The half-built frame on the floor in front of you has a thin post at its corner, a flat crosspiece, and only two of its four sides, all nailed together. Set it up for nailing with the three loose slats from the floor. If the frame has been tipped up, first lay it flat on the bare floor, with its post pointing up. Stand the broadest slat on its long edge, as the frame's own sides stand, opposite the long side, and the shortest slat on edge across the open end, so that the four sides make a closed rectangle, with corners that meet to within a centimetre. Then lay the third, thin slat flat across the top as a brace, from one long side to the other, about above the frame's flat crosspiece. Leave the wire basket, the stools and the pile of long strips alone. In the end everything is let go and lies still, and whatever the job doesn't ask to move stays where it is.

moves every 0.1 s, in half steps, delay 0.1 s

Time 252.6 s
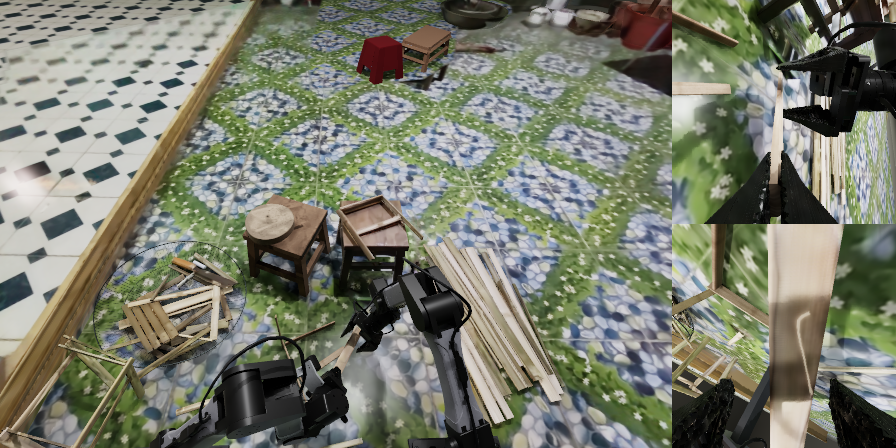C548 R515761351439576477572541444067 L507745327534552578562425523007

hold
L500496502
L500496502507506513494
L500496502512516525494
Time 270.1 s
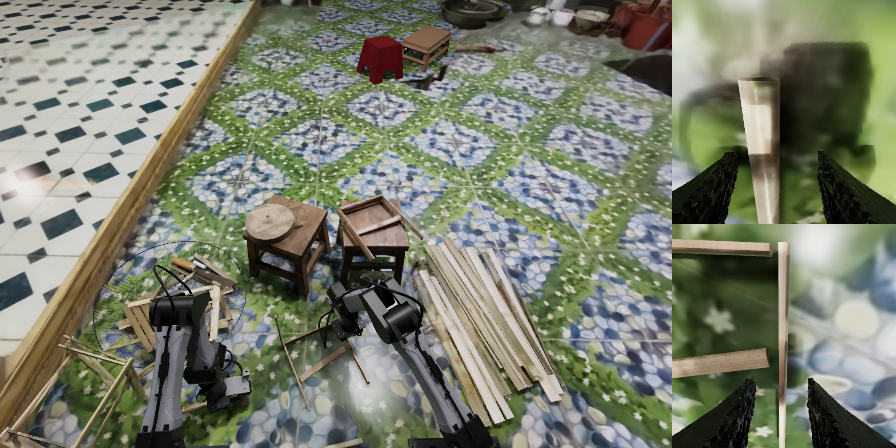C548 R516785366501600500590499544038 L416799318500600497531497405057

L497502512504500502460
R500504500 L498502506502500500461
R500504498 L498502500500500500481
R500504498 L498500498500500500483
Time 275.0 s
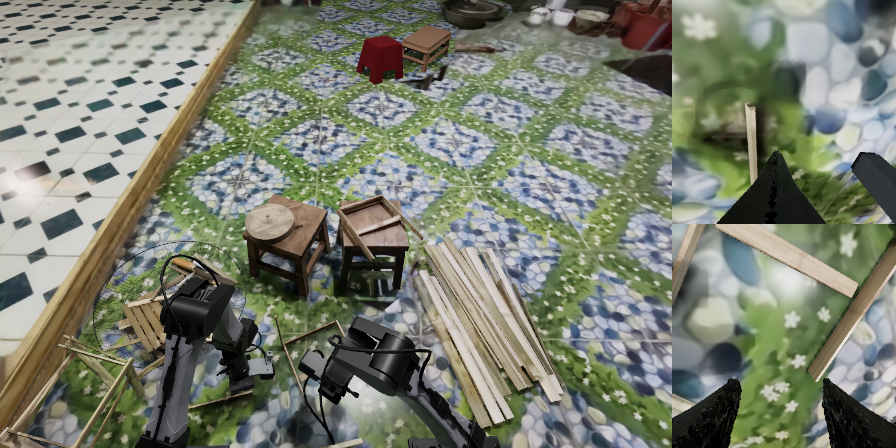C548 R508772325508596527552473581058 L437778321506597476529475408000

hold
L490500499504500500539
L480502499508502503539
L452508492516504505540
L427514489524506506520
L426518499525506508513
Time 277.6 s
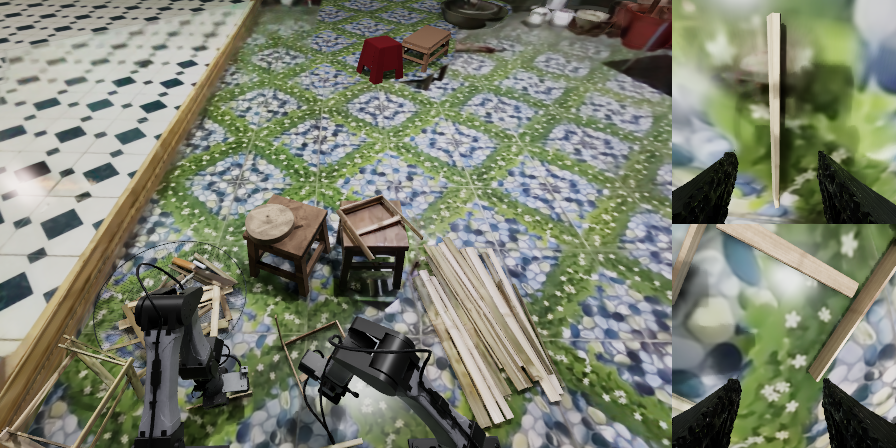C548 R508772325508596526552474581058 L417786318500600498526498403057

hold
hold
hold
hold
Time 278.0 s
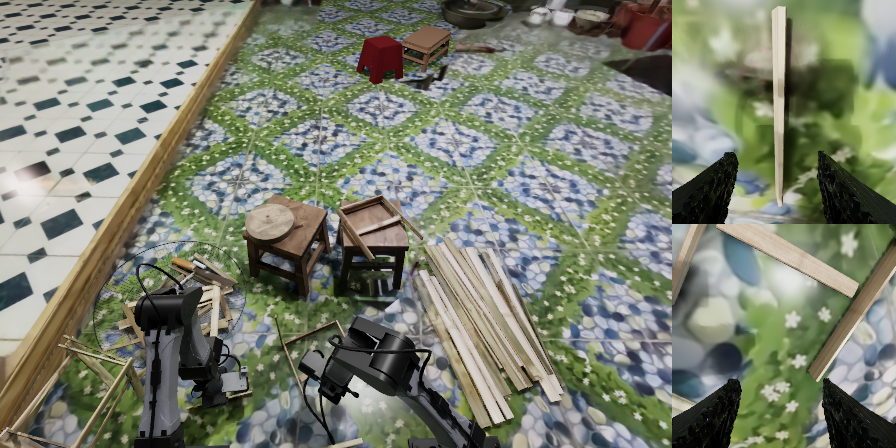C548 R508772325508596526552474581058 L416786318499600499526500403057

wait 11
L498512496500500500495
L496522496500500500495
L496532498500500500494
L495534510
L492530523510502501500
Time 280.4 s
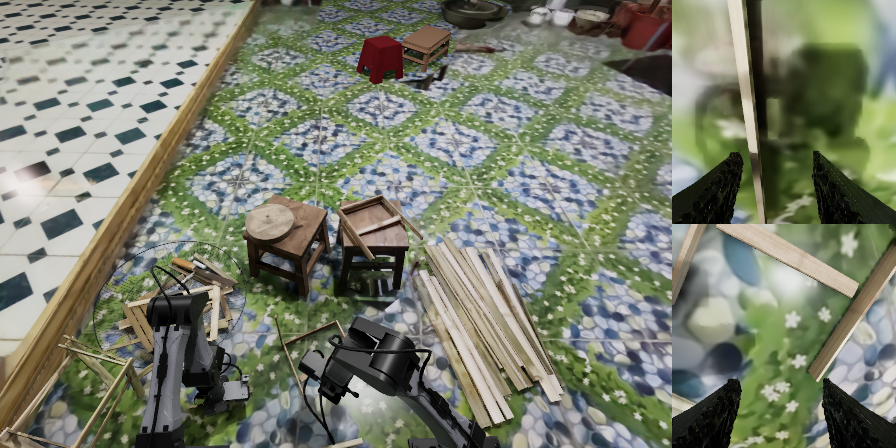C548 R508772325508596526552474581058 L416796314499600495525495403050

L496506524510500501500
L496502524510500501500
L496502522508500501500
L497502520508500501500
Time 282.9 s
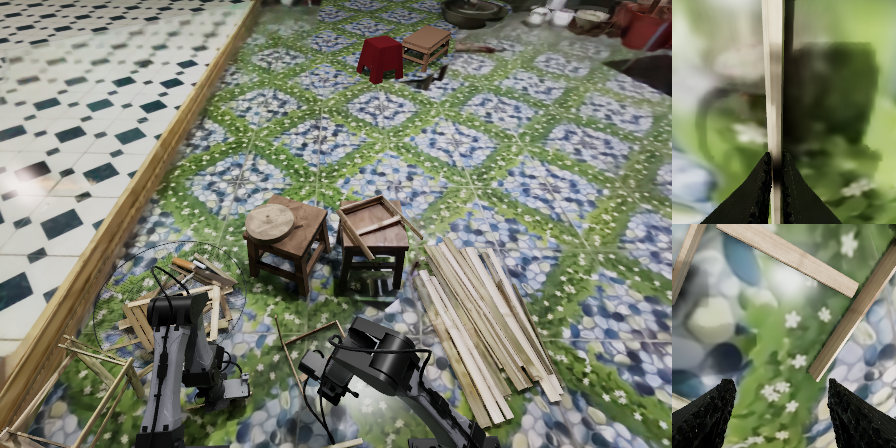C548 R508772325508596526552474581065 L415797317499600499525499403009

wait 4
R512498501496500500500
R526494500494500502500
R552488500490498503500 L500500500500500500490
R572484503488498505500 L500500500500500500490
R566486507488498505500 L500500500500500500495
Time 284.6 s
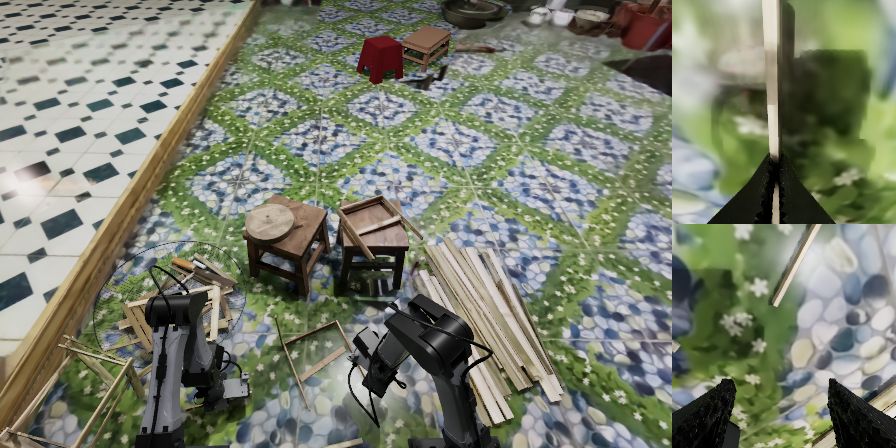C548 R542763326506599512557487581065 L417792317499600500525501403005

R576484498490488505500 L569444493496490500495
R572486497487486507500 L577452486494486500495
R567488495485486507500 L581460484494484502495
R567488487482486505500 L586466482494482502495
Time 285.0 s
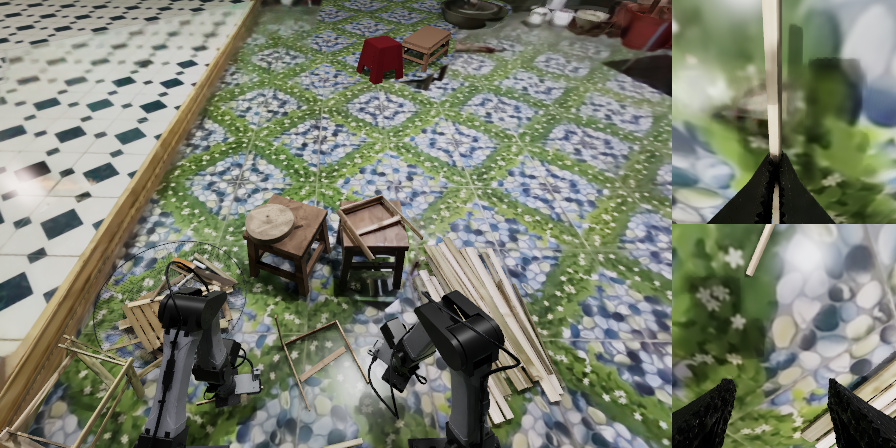C548 R555760329503599511558489581065 L429786318499600501524502403005

R552492478480486505500 L588468482494482502495
R538496471478486504500 L587470488496480502495
R524500470478486504500 L589472492498480502495
R512500475482488503500 L562476501498482500495
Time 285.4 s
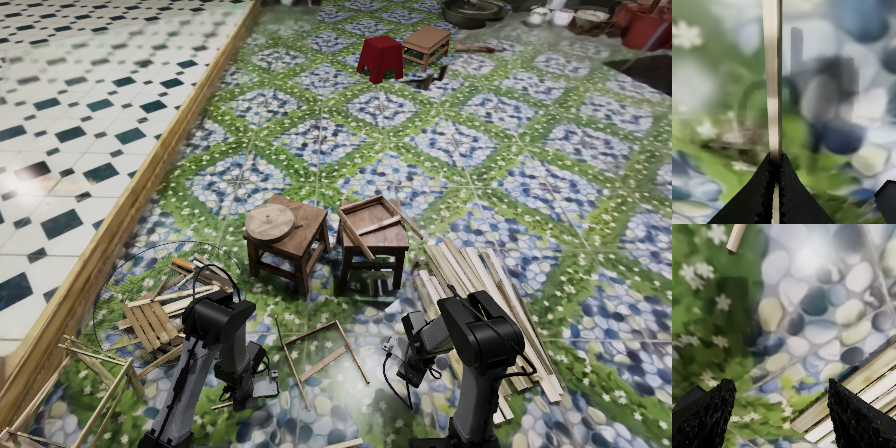C548 R563758329502600507556493582065 L441784315498600499525499403005

R503500482486490503500 L562478501498482500495
R497500488490492503500 L568478499498482500495
R497500490492496503500 L588476498498484500495
R497500492492496503500 L572478499500488500495
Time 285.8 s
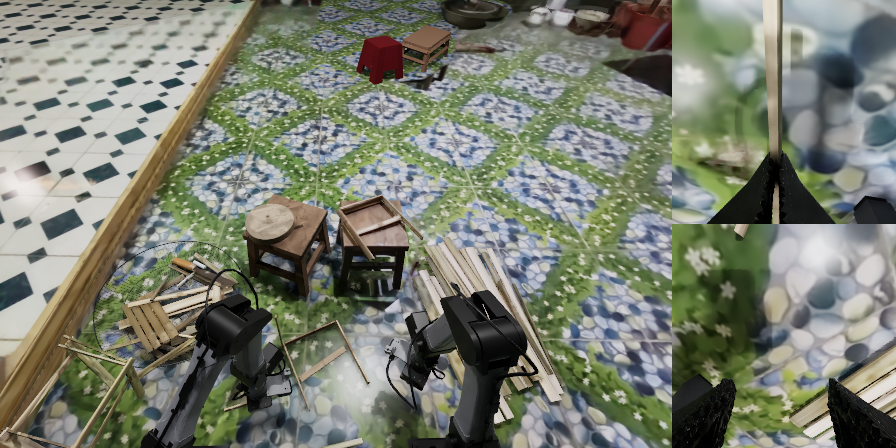C548 R564758327502600503554496584065 L451783315498600499530499404005

R497498492492498503500 L570476499500486500495
R497500492492498503500 L573478495498486500495
R499500492494500502500 L590478497498488500495
R501502492 L572478497498490500495
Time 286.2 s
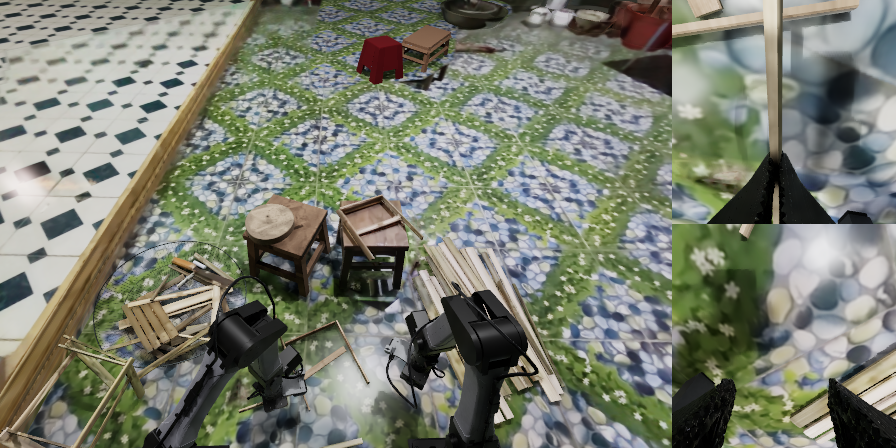C548 R564758327501600501553499585065 L464782316498600500532500405005

R500502494 L567482493498488502495
L563486485494486504495
L581486486496488504495
L563490485496492502495
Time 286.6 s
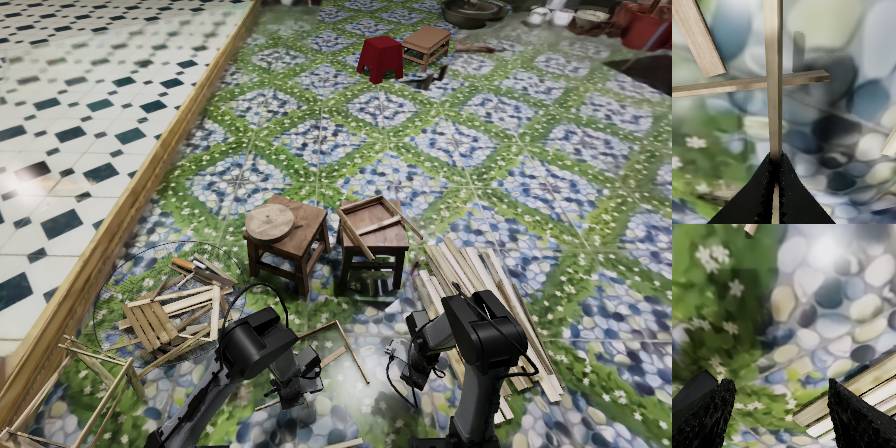C548 R564758326501600500553500585065 L475781317499600501534501406005

L554498478494490506495
L548506471489488509495
L568508475491488509495
L554502474494492506495
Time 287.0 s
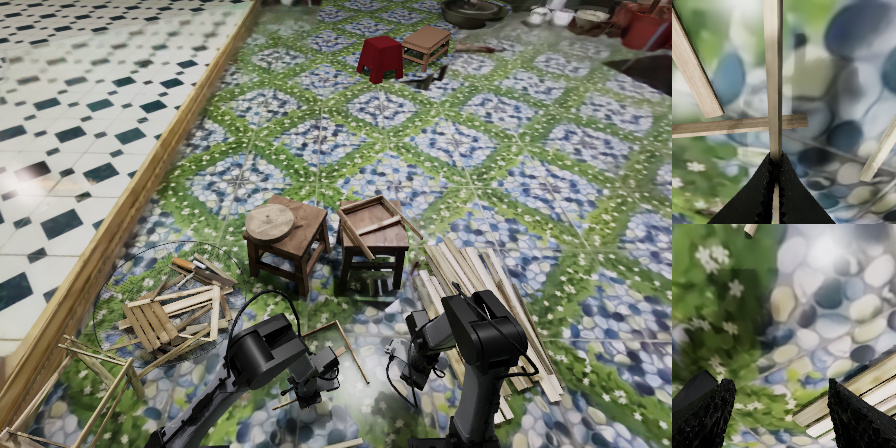C548 R564758326500600500553500585065 L486781318500600502536502407005

L552504474494490506495
L548508473491488507495
L568512479491488507495
L554506476494490506495
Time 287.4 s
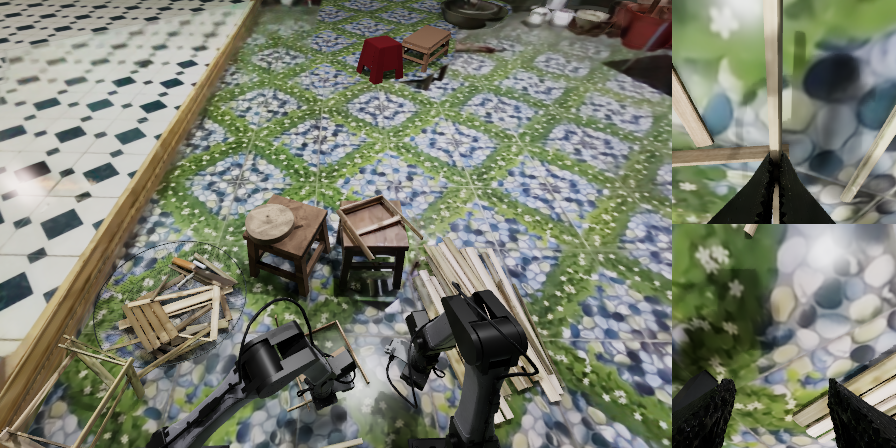C548 R564758326500600500553500585065 L497782318500600502538501408005

L542510475494490506495
L528518474491490509495
L530526478491490509495
L530520478493492508495
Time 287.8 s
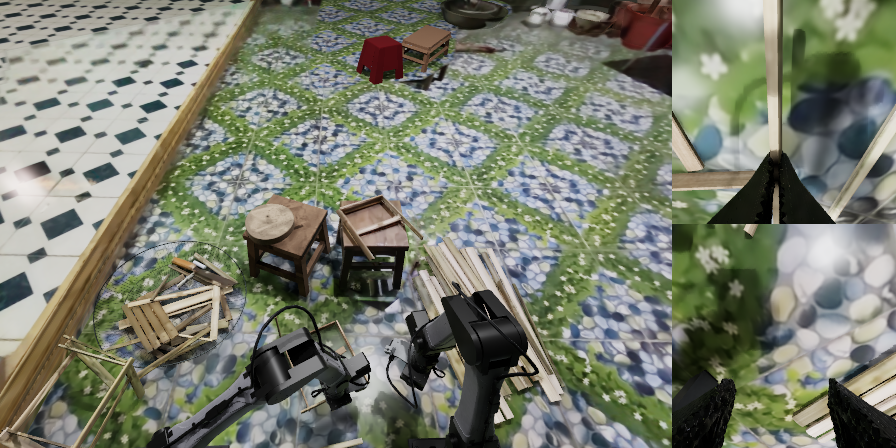C548 R564758326500600500553500585065 L507784318500600502541501409005

L520518475494494506495
L512518477494494506495
L506520478494494506495
L505520480494496506495
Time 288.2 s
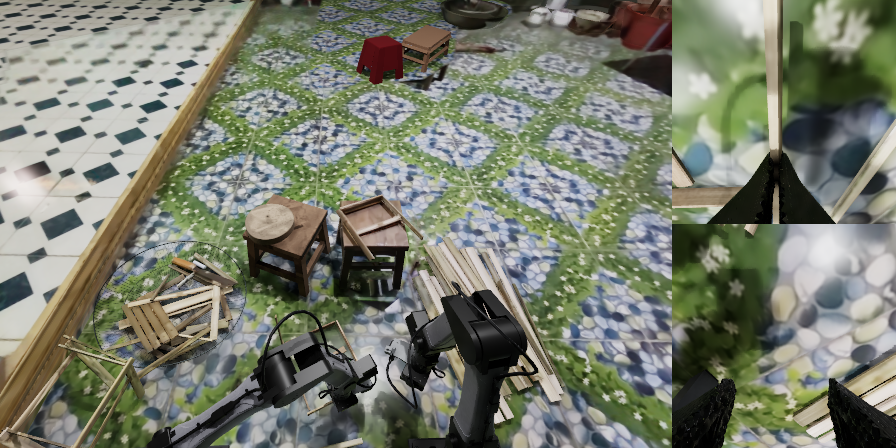C548 R564758326501600499553500585065 L510787317499600501543501410005

L505516480496496504495
L507516482496498504495
L507516482
L509512483
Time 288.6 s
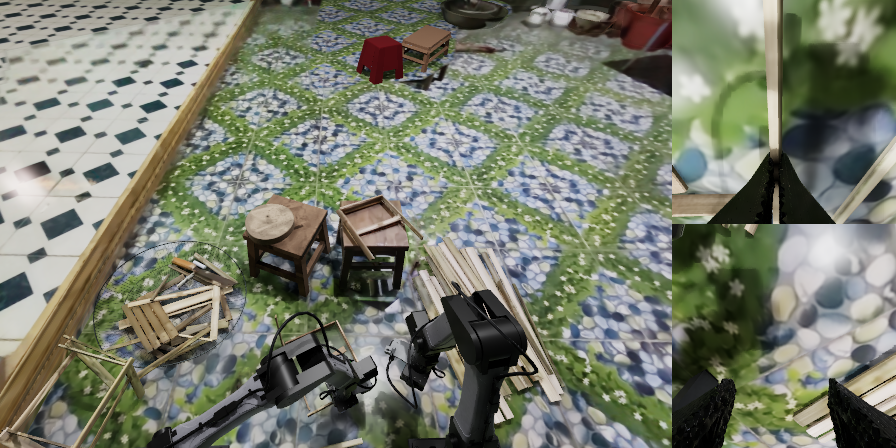C548 R564758326501600499553500585065 L510790318498600500543501410005

L505508480
L503502480
L503502480
L503502480
L503502480
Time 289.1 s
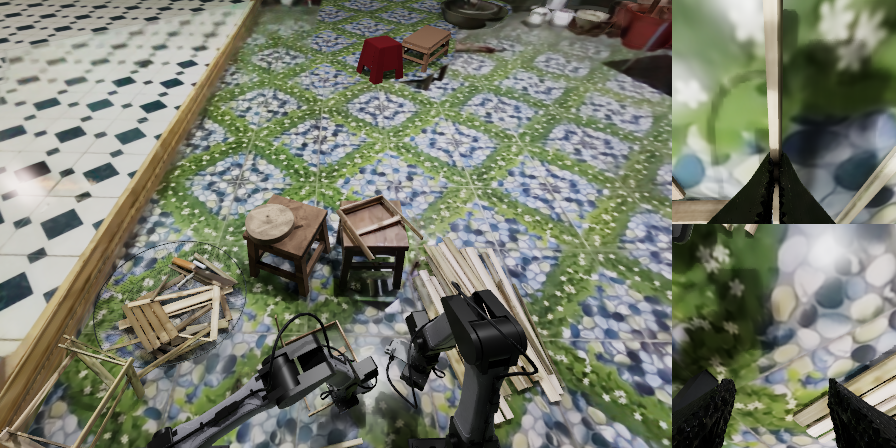C548 R564758326501600499553500585065 L511791317498600500544501410005

L503502482
L501502488
L498500496
hold
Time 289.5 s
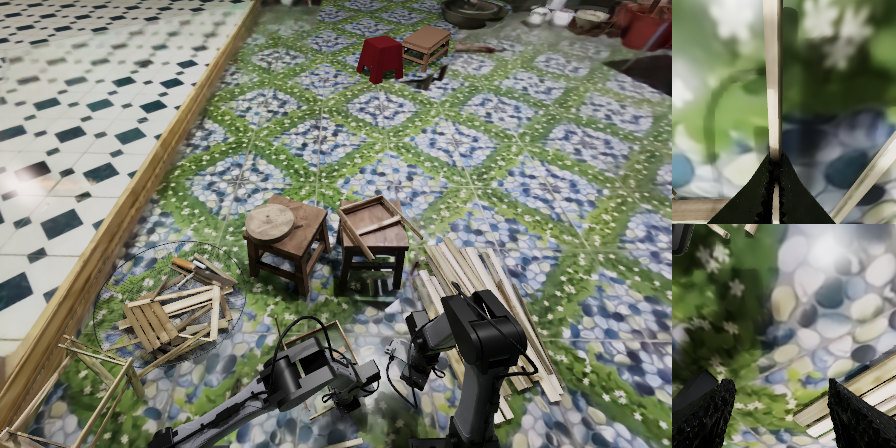C548 R564758326501600499553500585065 L511791315497600499544500410005

hold
hold
hold
L504506502
L506514502
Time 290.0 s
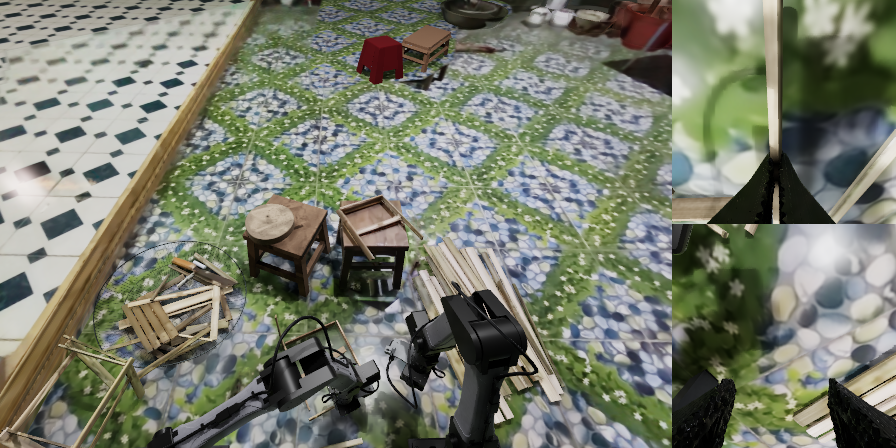C548 R564758326501600499553500585065 L511791315497600499544500410005

L506518500
L504520498
L504518498
L506512498
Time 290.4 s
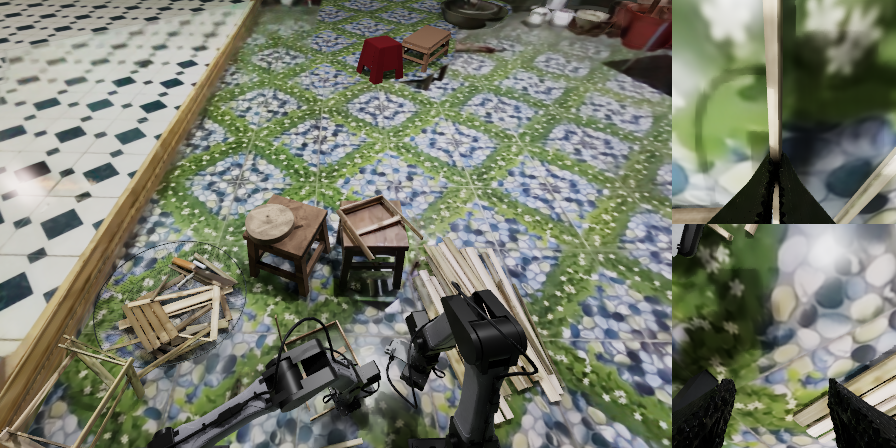C548 R564758326501600499553500585065 L512794315497600499544500410005

L508510497
L508512497
L508512497498502498495
L502508494
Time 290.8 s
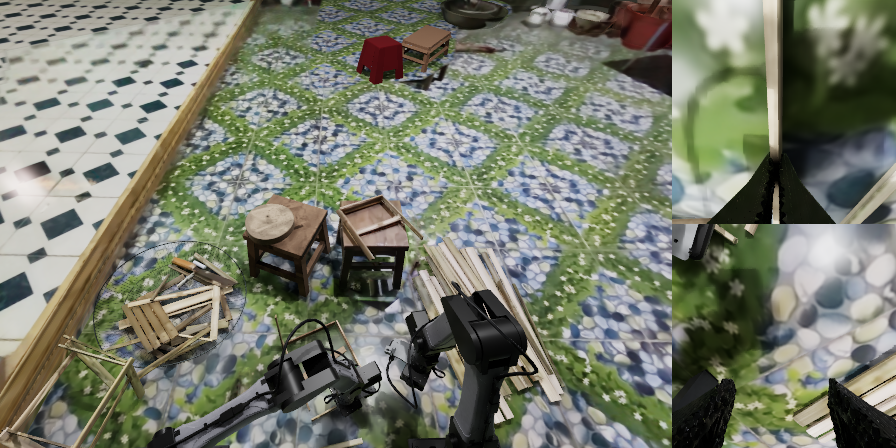C548 R564758326501600499553500585065 L513796316497600499544500410005

L500504494
hold
hold
hold
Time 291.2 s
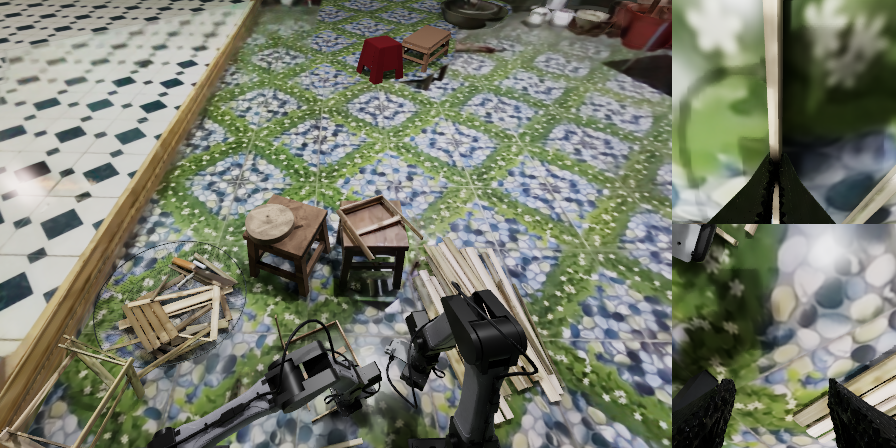C548 R564758326501600500553500585065 L513796315498600498544499410005

L498500504
L493500512
L491500517
L486502523
L486500521
L484500525
L484500525
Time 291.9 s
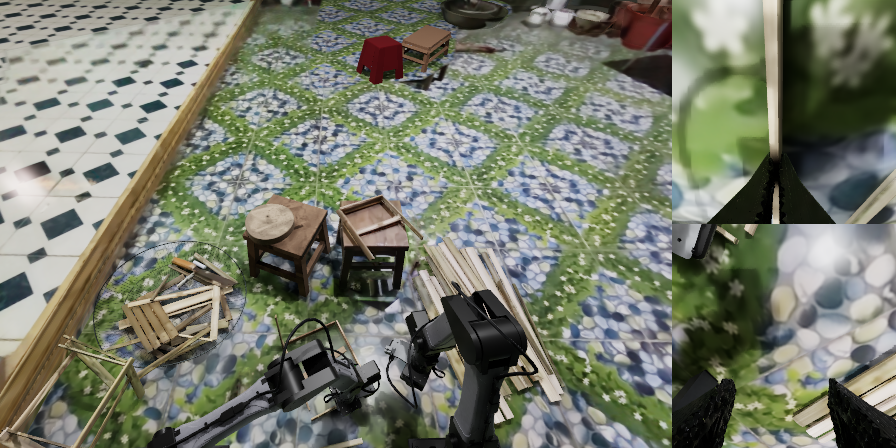C548 R564758326501600500553500585065 L512796317498600498544499410005

L486500523
L489500517
L491502513
L493500512
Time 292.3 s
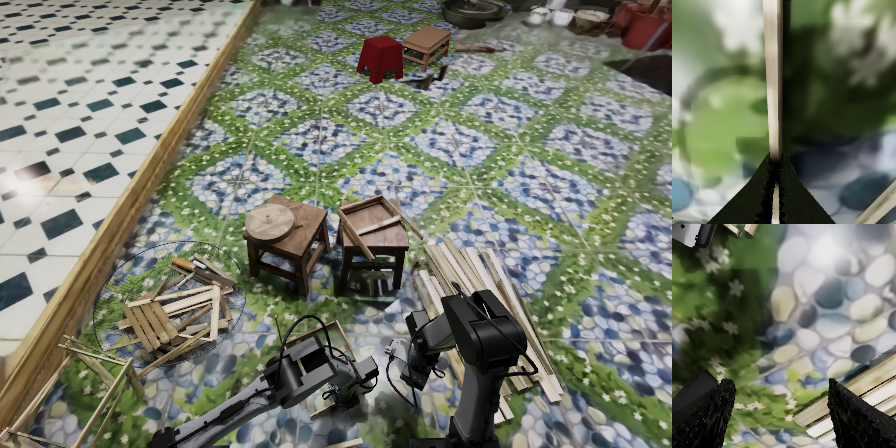C548 R564758326501600500553500585065 L511796318498600498544499410005

L495500512
L497500512
L499498514502500498495
L501498514
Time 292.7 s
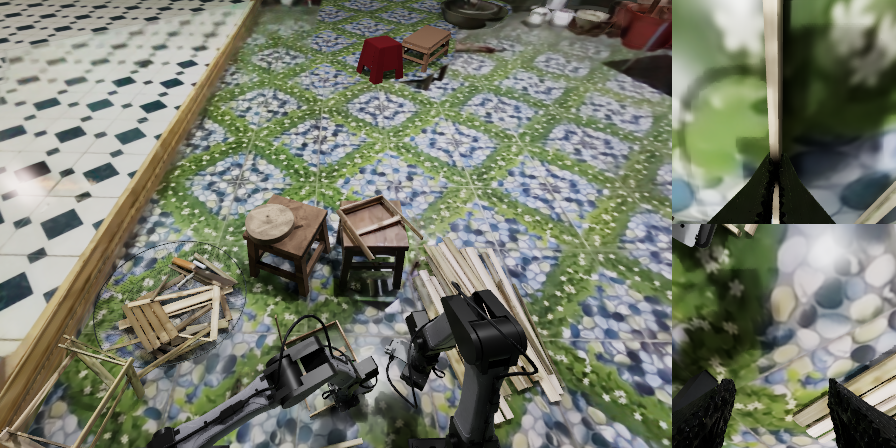C548 R564758326501600500553500585065 L511796318498600498544499410005

L503498512
L503498512
L503498512
L503498512
L501498512
L501498510
L499500508
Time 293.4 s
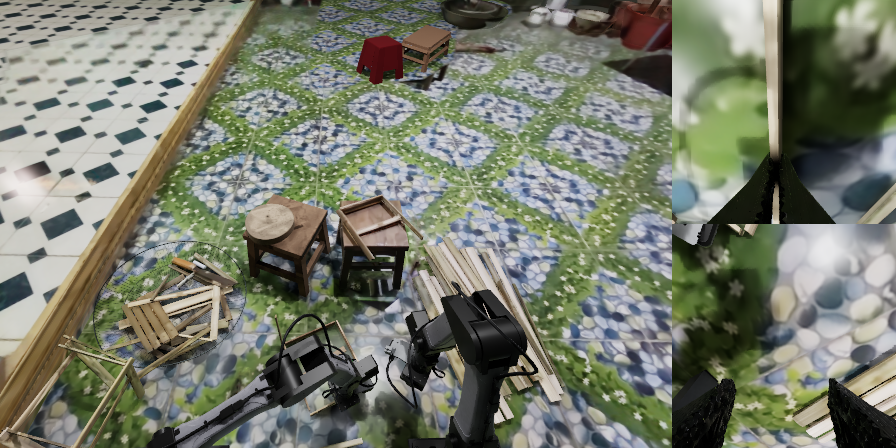C548 R564758326501600500553500585065 L512796319498600498544499410005

L502500504
hold
hold
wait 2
L500500500502500500533
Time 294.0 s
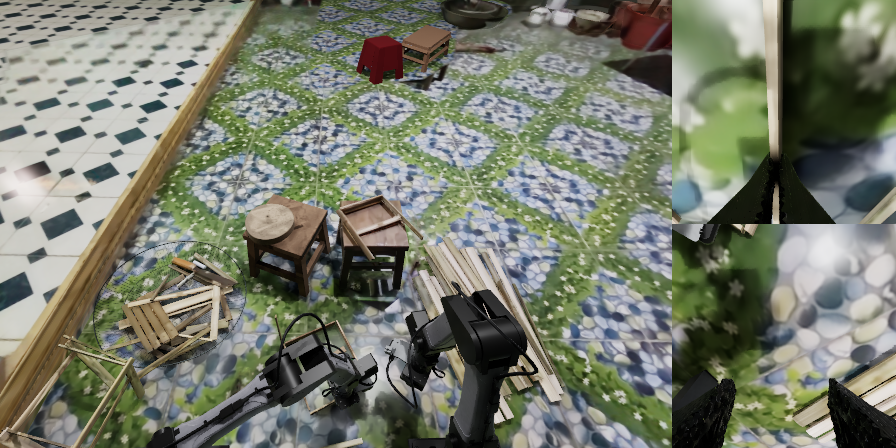C548 R564758326501600500553500585065 L512796320498600498544499410005

L500500500502500500533
L500500500502500500522
hold
hold
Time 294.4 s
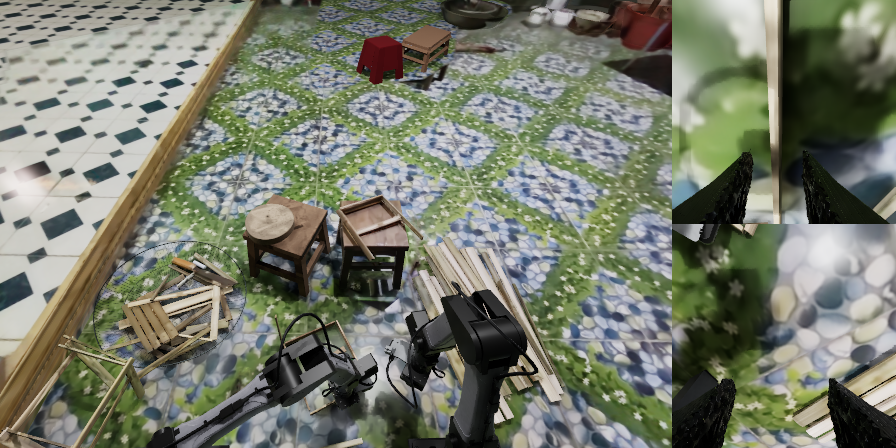C548 R564758326501600500553500585065 L512796320499600498544499410037

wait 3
L506482504
L510466507
L512444507
L514422507
L512414501500502500508
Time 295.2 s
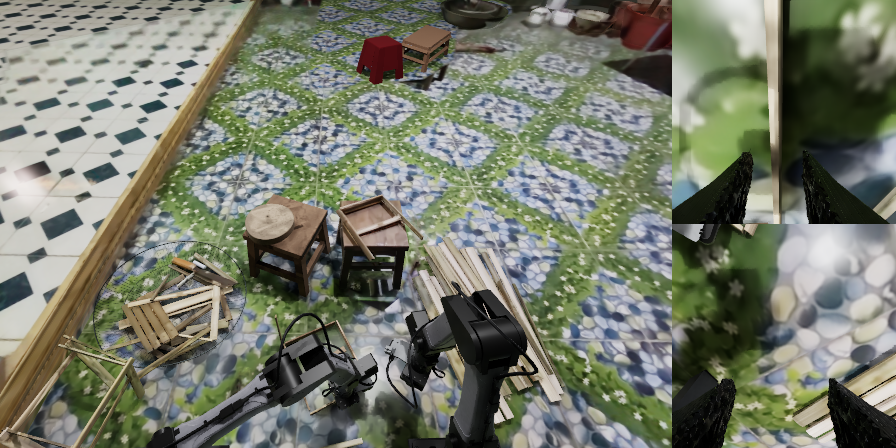C548 R564758326501600500553500585065 L511796320498600498544499410037

L512410495500504498508
L502416470500510498510
L490422443500516500506
L496438448500516500500
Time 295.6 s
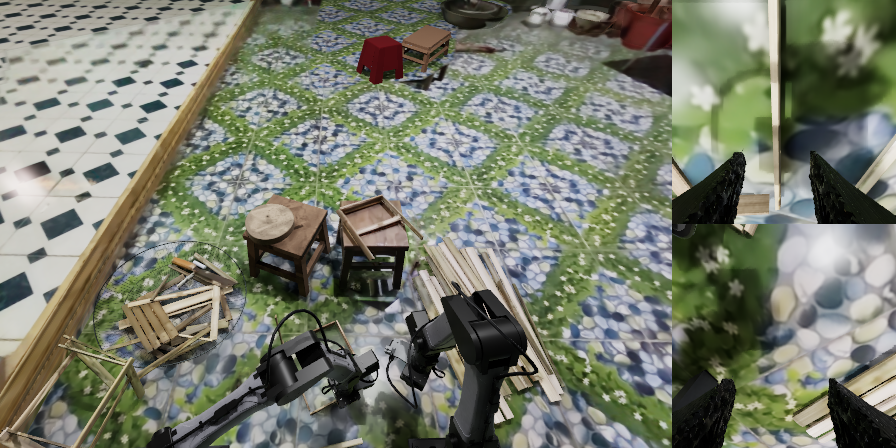C548 R564758326501600500553500585065 L509786317496600497542499409049

L508448444502516496505
L514456443505514490505
L505458438503514492500
L509468432505514490500
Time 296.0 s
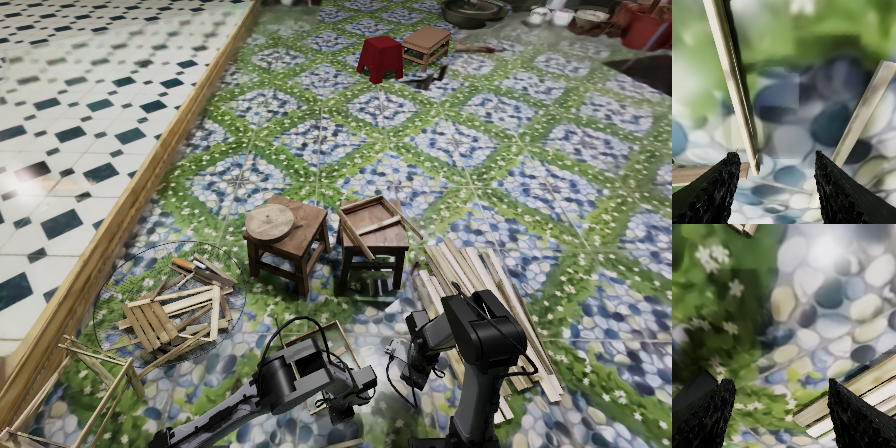C548 R564758326501600500553500585065 L505784307494600496535498406053

L517476435505512488500
L517480437505510488500
L523478462505504488500
L526482474505502486500
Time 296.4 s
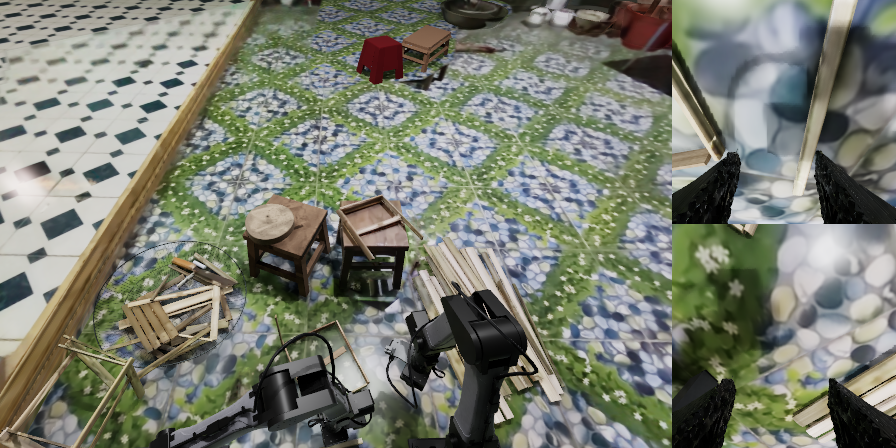C548 R564758326501600500553500585065 L502785294492600496526498404053

L528484480505502486500
L522488476505502488500
L520490473503504490500
L520490477503504492500
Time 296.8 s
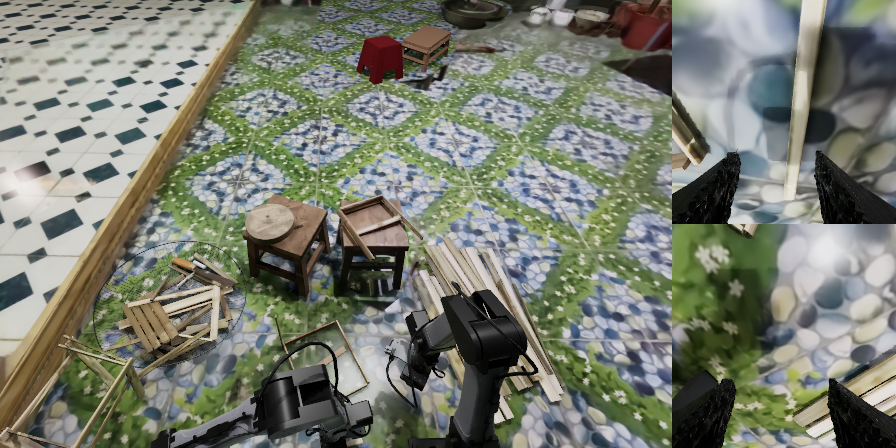C548 R564758326501600500553500585065 L502787290494600497524498403053

L515490485503502492500
L511494487
L507498486502500496500
L507502486502502498500
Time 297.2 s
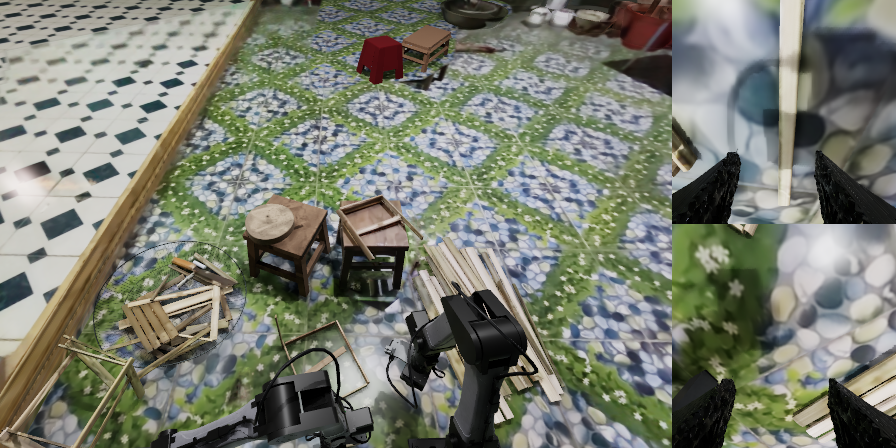C548 R564758326501600500553500585065 L503787288497600498521499402053

L505506486
L501506488
L499506492
L498504494
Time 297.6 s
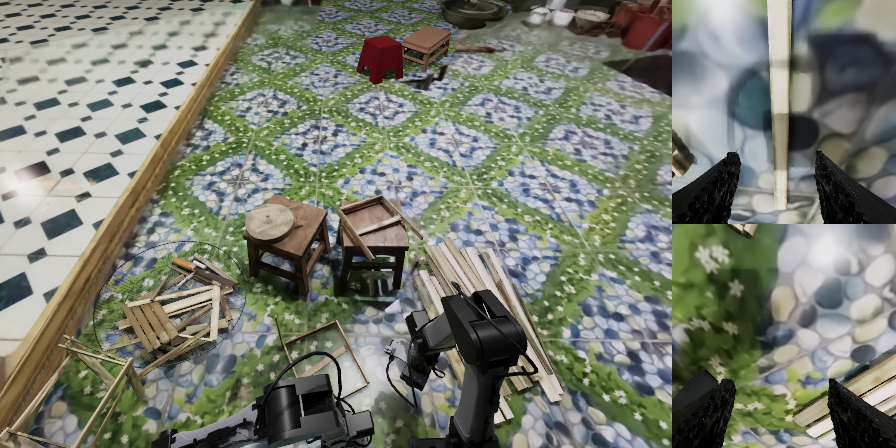C548 R564758326501600500553500585065 L504788287498600498520499402053

L498502496
L498502496
L498502494
L498502496
L498502498
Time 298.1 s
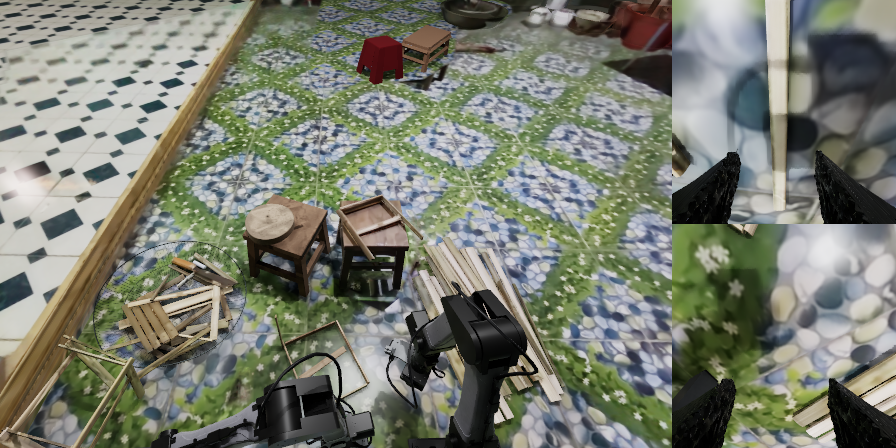C548 R564758326501600500553500585065 L504788286498600498520499402053

hold
hold
hold
L498510500
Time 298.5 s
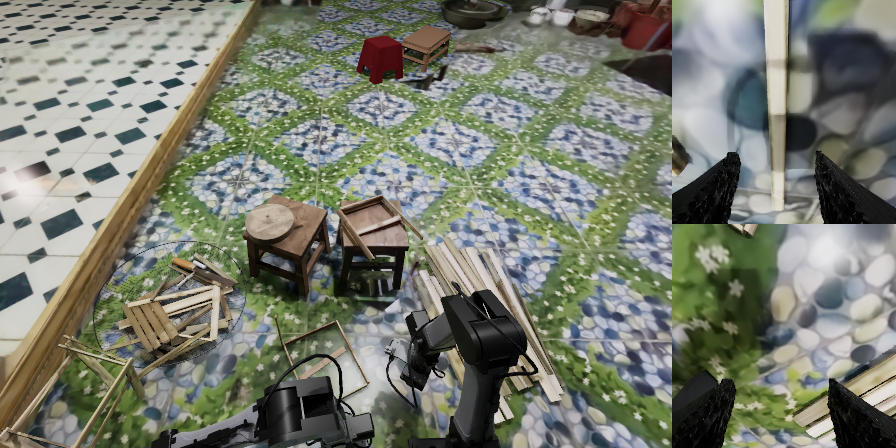C548 R564758326501600500553500585065 L503788286497600499520499402054

L498518500
L498530500500502498500
L504534500
L512530501
L518520503500502494500
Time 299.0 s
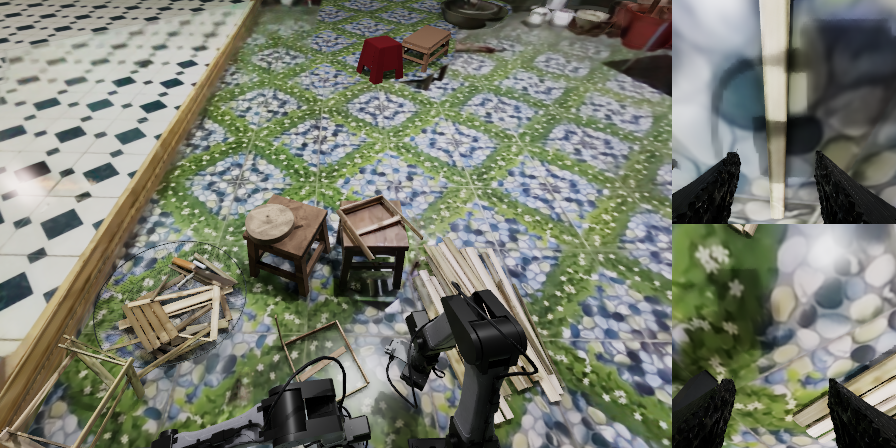C548 R564758326501600500553500585065 L501793285495600498520499402054

L520514503500502494500
L520512503500502494500
L518514503
L514514503
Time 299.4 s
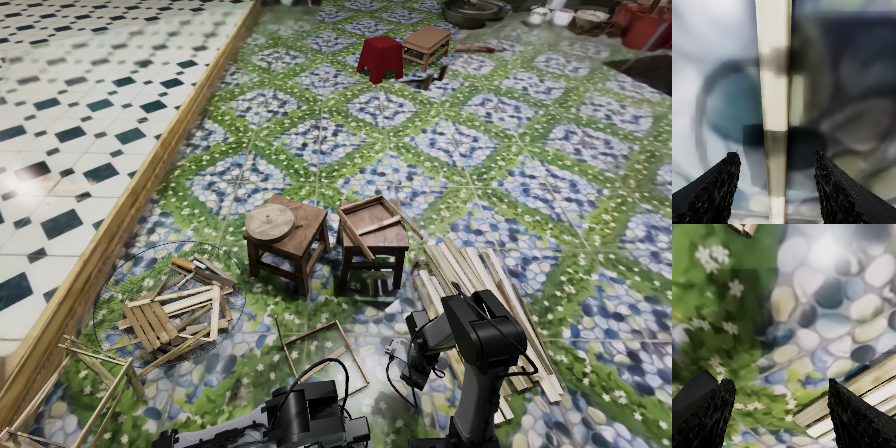C548 R564758326501600500553500585065 L501797285497600499521499402054

L512512501
L512510501
L514506503
L514502503
